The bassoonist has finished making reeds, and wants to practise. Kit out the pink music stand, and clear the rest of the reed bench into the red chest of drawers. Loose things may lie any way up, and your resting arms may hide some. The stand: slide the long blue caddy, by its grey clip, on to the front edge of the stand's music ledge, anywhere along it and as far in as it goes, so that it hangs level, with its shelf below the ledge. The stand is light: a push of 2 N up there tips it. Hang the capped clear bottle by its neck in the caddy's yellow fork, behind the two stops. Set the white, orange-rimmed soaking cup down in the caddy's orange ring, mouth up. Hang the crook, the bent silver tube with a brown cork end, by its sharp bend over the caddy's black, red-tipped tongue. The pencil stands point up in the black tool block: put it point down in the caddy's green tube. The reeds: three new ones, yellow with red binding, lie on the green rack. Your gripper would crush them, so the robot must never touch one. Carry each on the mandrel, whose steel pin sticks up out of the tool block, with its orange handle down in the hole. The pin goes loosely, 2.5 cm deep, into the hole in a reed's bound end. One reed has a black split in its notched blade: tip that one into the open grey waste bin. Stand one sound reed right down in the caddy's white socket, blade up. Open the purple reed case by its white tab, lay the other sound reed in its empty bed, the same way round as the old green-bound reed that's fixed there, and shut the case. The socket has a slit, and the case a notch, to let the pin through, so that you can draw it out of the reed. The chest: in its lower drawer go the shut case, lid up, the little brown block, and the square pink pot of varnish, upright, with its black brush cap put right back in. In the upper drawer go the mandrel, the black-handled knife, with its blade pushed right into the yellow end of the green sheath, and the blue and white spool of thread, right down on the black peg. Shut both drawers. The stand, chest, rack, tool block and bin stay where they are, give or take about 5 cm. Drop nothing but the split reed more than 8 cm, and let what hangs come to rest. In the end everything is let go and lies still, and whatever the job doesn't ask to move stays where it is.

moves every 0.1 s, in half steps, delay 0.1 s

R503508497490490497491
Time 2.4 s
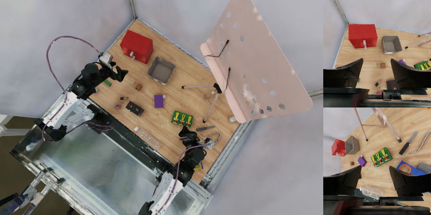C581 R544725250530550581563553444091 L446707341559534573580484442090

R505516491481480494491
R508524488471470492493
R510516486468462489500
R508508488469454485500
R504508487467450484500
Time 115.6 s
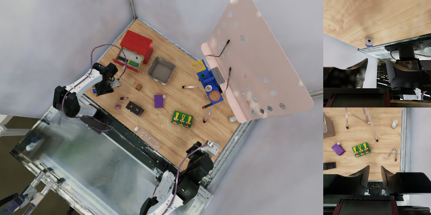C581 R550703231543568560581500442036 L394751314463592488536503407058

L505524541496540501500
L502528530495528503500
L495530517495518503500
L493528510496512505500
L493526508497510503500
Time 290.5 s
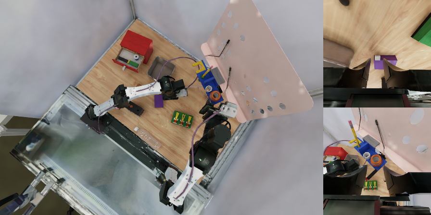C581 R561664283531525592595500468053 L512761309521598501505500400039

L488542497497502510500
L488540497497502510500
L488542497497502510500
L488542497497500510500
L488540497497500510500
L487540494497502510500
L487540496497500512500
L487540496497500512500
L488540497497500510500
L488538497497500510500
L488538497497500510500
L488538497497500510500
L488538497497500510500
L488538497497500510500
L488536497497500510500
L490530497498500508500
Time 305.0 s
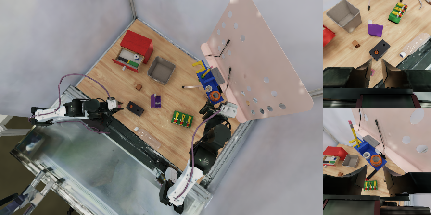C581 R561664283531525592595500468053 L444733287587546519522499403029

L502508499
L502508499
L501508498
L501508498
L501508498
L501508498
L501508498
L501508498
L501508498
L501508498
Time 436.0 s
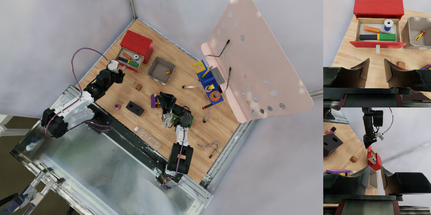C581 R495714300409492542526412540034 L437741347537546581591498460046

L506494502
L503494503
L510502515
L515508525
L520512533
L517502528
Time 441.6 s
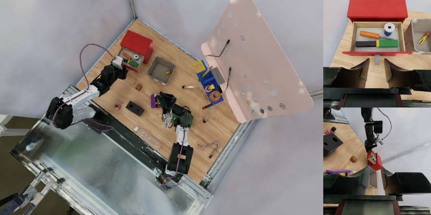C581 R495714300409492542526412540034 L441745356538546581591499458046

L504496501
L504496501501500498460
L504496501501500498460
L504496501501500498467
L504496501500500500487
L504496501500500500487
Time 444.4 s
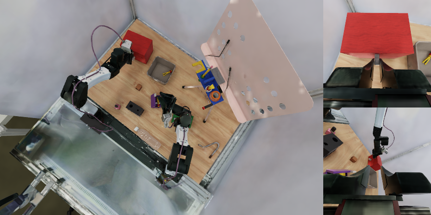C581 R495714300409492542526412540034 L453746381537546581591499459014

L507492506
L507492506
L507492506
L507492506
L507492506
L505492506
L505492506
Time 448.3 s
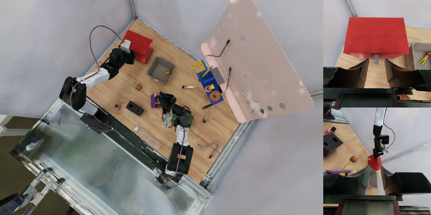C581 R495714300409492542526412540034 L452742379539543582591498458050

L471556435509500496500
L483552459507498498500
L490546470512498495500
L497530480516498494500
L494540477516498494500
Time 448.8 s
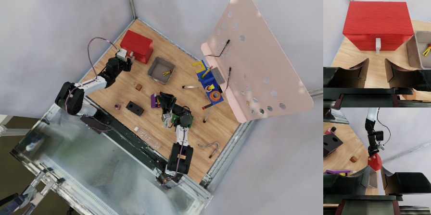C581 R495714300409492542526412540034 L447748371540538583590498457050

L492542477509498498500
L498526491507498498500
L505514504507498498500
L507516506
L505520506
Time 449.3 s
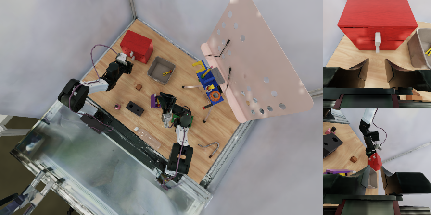C581 R495714300409492542526412540034 L447754370541533585590497457050

L505516506
L505508510504498499500
L509506513
L507500510
L507496506
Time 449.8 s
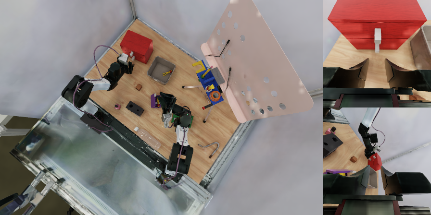C581 R495714300409492542526412540034 L448758372541534585590497457050

L503492503
L502494501
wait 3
L507504512
L512508524
L516510532
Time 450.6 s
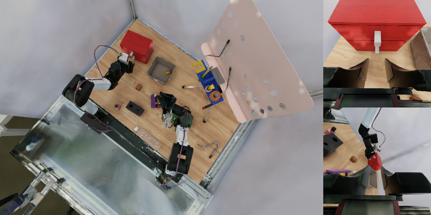C581 R495714300409492542526412540034 L449757373541532585590497457050

L512508524
L509506519
L508504517
L508506517
L508508517
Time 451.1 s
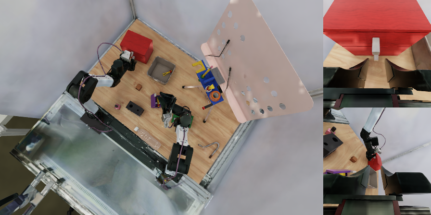C581 R495714300409492542526412540034 L452759378541532585590498457050

L505506512
L505506512
L504506514
L503506511
L500506506
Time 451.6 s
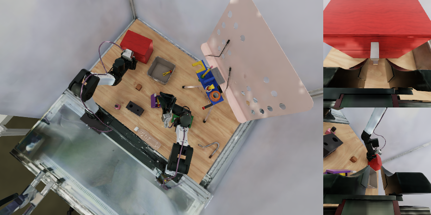C581 R495714300409492542526412540034 L454759380541532585590498457050

L498504501
L496504501
L496504501
L496502501
L496502501
L496504501
L496504501
L496504501
L496504499
L496504501
L496504499
L496504499
L496504499
L496504499
L496504499
L496504499
L496504499
L496504499
L496504499
L496504499
L496504499
L498504499
L498504499
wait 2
L498500499500500500460
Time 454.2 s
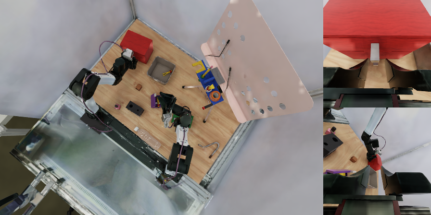C581 R495714300409492542526412540034 L454760381541532585590498457050

L498500499500500500460
L498502499500500500462
L503502497500502500487
L506500495500504500487
L506502495500504500487
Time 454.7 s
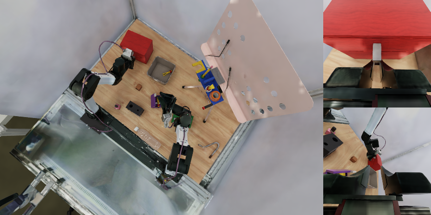C581 R495714300409492542526412540034 L453760382540532586591498458014

L493502473
L484504449
L471504427
L467504413
L465504413
L469504420
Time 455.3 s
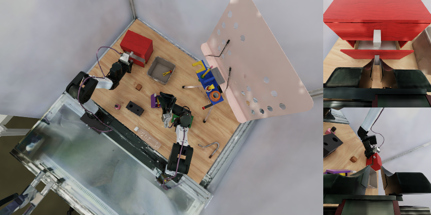C581 R495714300409492542526412540034 L449760373541530586590499457014

L476504439
L480504446
L482504453
L483504451
L486504456
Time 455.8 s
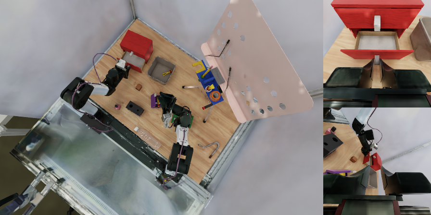C581 R495714300409492542526412540034 L444760364541530586590499457014

L488504463
L491506466
L491504468
L491506468
L491506466
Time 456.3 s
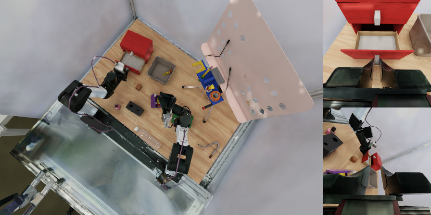C581 R495714300409492542526412540034 L442760359541530586590499457014

L494506471
L495506476
L497506480
L499506483
L499504483
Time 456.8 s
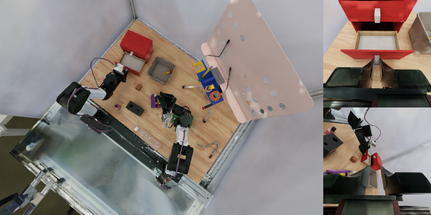C581 R495714300409492542526412540034 L441760357541530586590499457014

L499506483
L499504483
L499506483
L499506483
L499504483
L499506483
L499506483
L499506483
L499504483
L499506483
L500506485
L501506490
L501506490
L501504490
L501504490
L501504490
L501504490
L501506490
L501506490
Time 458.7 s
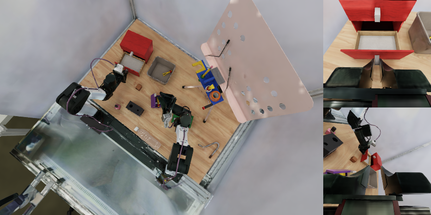C581 R495714300409492542526412540034 L441760357541530586591499457014

L500506492
L500504494
L500504494
L500506494496500501537
L500504494496500501537
L502504494496500501533
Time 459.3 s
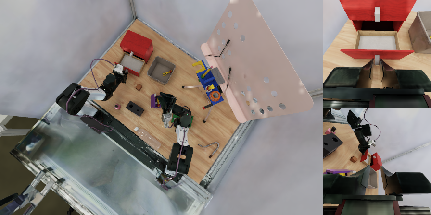C581 R495714300409492542526412540034 L441760356540531586591499458032

L501502496
hold
hold
L504498499
R510496486492510506500 L495490482
R520494475486520511500 L487484465
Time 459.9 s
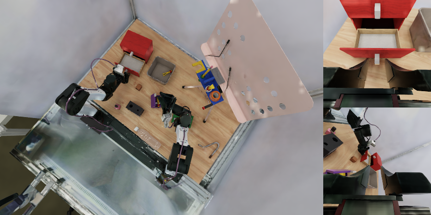C581 R495714300409492542526412540034 L440761355540533586591500458050

R531490459478532519500 L491476439498506499500
R541474454479542521500 L497474424495510503500
R550468456479548523500 L519486427490518507500
R555476460474550526500 L532502432483524514500
R556488464469550528500 L539522438479526521500
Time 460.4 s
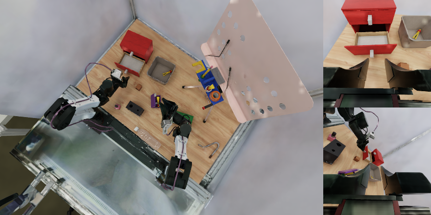C581 R499712290418490557540420544034 L442751344547528584587499451050

R556496464464550531500 L545520445479526523500
R557502462464550531500 L556498452485528516500
R557504461461550532500 L559482457488528513500
R558508459461550532500 L559482457488528513460
R559514457459550534500 L559482455488530513460
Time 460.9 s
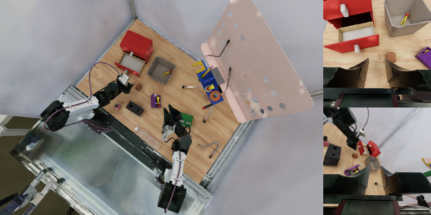C581 R507707282438489578562432540034 L451754333556542571578503437044

R559522457458550536500 L560482453488532513462
R559528455456550535500 L560484451488532513489
R557532454456550537500 L561486449489534516500
R558532452456550537500 L561490447489536516500
R558524452458550536500 L561490447489536518500
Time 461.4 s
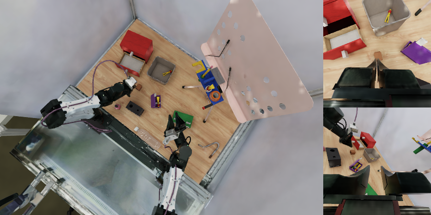C581 R516705271465498594582452530034 L462750324565550557564504423000

R558512452461550534500 L561490447487536515500
R556498450466550532500 L564488446487536515500
R555494447468550530500 L562488445487536515500
R554494445468550530500 L560488445487536515500
R554494443468550530500 L560486445489536516500
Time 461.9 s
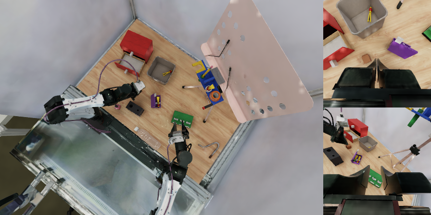C581 R526706262492515599595470513034 L473747314570559541548503412000

R552494442468550530500 L558486444490536514500
R551492440470550531500 L559488442488536513500
R548492437471548529500 L559488440487538515500
R548492437473548529500 L562488439487538515500
R546490436473548528500 L545490453490530512500
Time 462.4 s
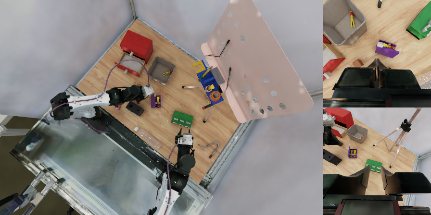C581 R534705253513531594598484491034 L483745306571565526533501406000

R545492438473548528500 L526496468491520508500
R543494440473548528500 L507502483494512507500
R543494440473546528500 L505502491494510505500
R528494454482534520500 L510498493498508501500
R524490459484530518500 L512496493498508499500
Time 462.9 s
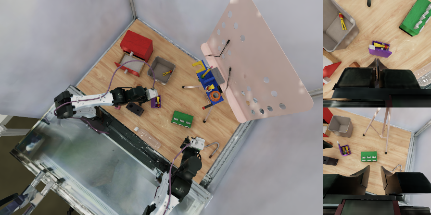C581 R543704242532550580594494466034 L485745302570569518525500403000

R519490464487526515500 L514494496498506499500
R520484466490526514500 L514494496498506499500
R520482475495524511500 L514494496498506499500
R514486479495520509500 L514494496498506499500
R513484483498518508500 L514494496498506499500
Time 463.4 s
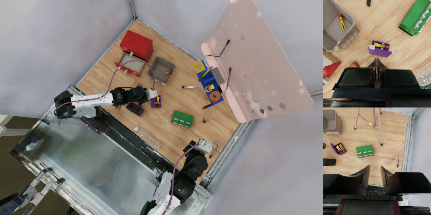C581 R546705235538562569588498453034 L485745301570569518525500403000

R515480484498518506500 L512496495498506499500
R517478484498518506500 L507498496
R517478486498516506500 L503500497
R516480488499514504500
R510482493501510502500
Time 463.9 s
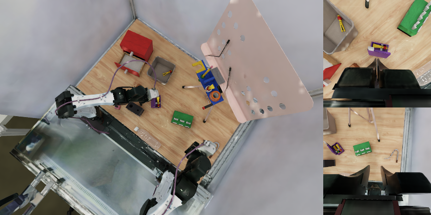C581 R549704231540567562584499446034 L487744301571569516523499403000

R507484498504508499500
R506482502504506499500
R505478504507506498500
R505478504507504496500
R505478506507504496500
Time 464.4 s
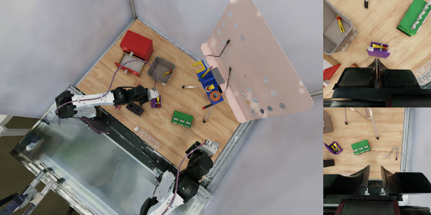C581 R549706230540570559583500444034 L487744301571569515522499402000

R505478506507504496500
R505478506507504496500
R505478506509504496500
R505478506509502496500
R505478506509502496500
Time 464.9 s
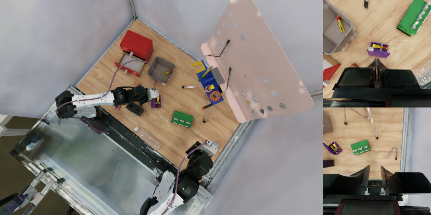C581 R550705230541570558582499443034 L487744301571569515522499402000

R504478507509502496500
R502478507509502496500
R502478507509502496500
R502478507509502496500
R504478507509502496500
R504478507509502496500
R502478507507502496500
R502478507507500496500
R504478507507500496500
R505480506507502496500
R504482507507500496500
R502482507507500498500
R505482506507502498500
R502482507507500496500
R502482507507500496500 L500520500
R502482507507500498500 L501542498
R502482507507500498500 L509554498
R502482507507500498500 L513564498500502500500
R502482507507500496500 L524554497
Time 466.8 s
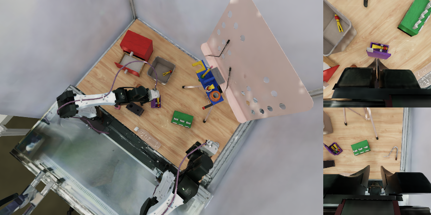C581 R550705230541570558582500443034 L488748301570570515522499402000

R502482507507500498500 L536536498
R502482507507500498500 L543526496
R502482507507500496500 L549520498502500494500
R502482507507500498500 L552514499503500490500
R502482507507500498500 L550510500501498488500
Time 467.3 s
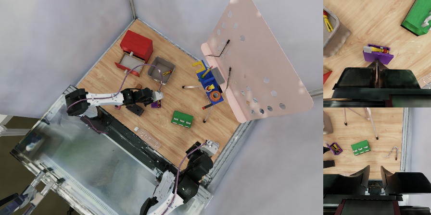C581 R550705230541570558582500443034 L493757301568572513521499402000

R502482507507500496500 L539506501501498490500
R502482507507500496500 L531506501501498490500
R502482507507500498500 L527504500501498490500
R504482507507500498500 L523506500500498492500
R502482507507500498500 L517506499502498494500
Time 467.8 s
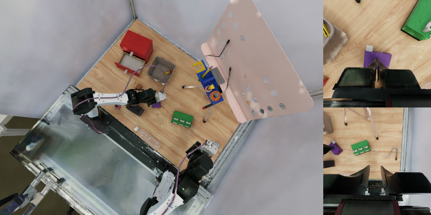C581 R550705230541570558582500443034 L498761301570571513520499402000

R502482507507500496500 L513508498
R502482507507500498500 L513508498502498494500
R502482507507500498500 L513512498500498494500
R502482507507500498500 L511512499
R502482507507500498500 L505512497
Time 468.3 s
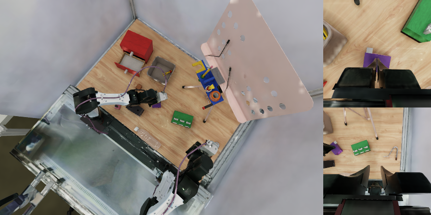C581 R550705230541570558582500443034 L500762301571569513519499402000

R502482507507500498500 L501512496
R502484507507500498500 L497512495
R503490505 L497512497
R503496505 L495512496
R503496505 L495512496
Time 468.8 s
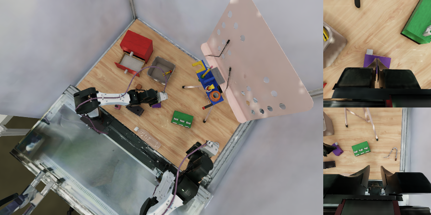C581 R550703230542569559582500442034 L500762301572568514519499402000

R501496504 L495512496
R501496504 L495512496
R501496504 L495512496
R501496504 L495512496
R503496505 L495512494
R501496504 L493512496
R501496504 L491512495
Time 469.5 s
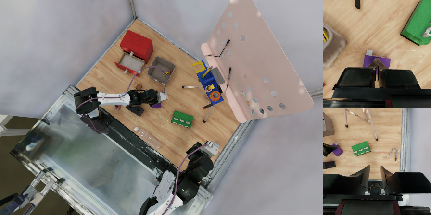C581 R550703230542569559582500442034 L501762301572568514520498402000

R500496506 L490512497
R500496506 L488512497
R501496504 L488512497
R501496504 L488512497
R501496504 L488512497
R501496504 L488512497
R501496504 L488512497
R501496504 L488512499
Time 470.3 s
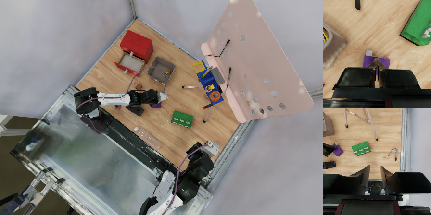C581 R550703230542569559582500442034 L502761301573567514520498402000

R501496504 L488512497500500506500
R501496504 L486512498500500506500
R501498504 L488512499500500506500
R501498502 L488512499498500506500
L486512498498500508500
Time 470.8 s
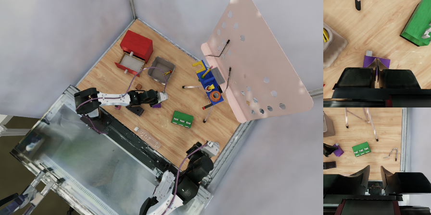C581 R550703231542568560582500442034 L502761301573566514521499402000

L487512496498500508500
L487512496498500508500
L486480498498500508530
L486450498498500508530
L485432496498490508540
L490416493496482505540
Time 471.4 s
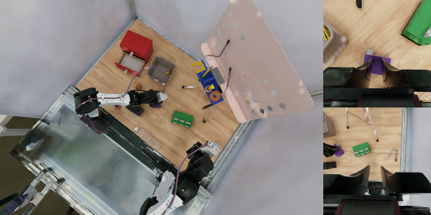C581 R550703231542568560582500443034 L500762301571569515522499402031

L502418494497468497540
L509426498498454493536
L505442504498444491518
L504452507498438493509
L505454510498436491500
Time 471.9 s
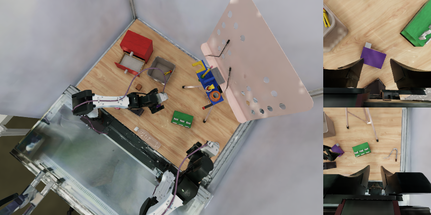C581 R550703231542567561582500443034 L497758297562574525539498408086

L509454513500434492500
L507462512500434494500
L503472511499434496500
L497478512499432498500
L495478511501432498500
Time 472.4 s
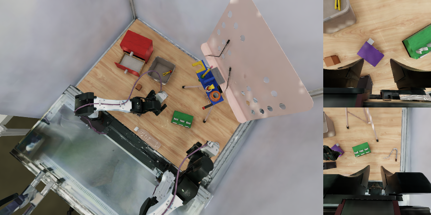C581 R550703231542567561582500442034 L497755296550575543568496427086

L493476510501432498500
L491476510501432498500
L487476509502434501500
L485478510502434501500
L481478507501434502500
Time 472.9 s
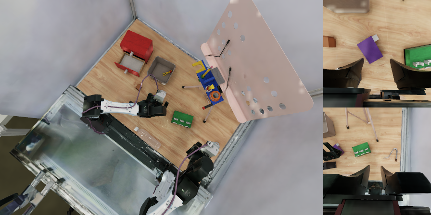C581 R550703231542567561582500442034 L498756294529578556591495459086

L477480508503434505500
L475478507503434505500
L473478507503436505500
L471484514505452506500
L473488521507466504500
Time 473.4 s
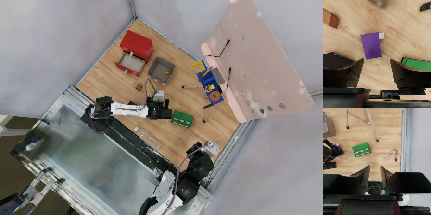C581 R550703231542567561582500442034 L497757293509580559599495491086

L476492526507480504500
L485492529507486504500
L489494532507490504500
L489498532509492505500
L489498536507492504500
